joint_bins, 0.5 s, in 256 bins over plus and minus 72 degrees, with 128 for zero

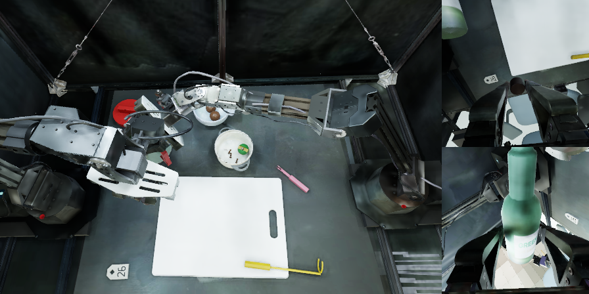R joints -19 42 -33 67 42 42, 80 228 207, -38 84 -38, -32 -51 -80, 46. L joints -12 -8 2 1 95 -89, -64 163 265, 1 0 -100, -23 -97 -1, 20. Camera -223 11 811, 44 0 -90, -3 -100 -1

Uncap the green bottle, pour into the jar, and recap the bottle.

132 125 134 116 116 119 3 128 128 128 128 128 128 0
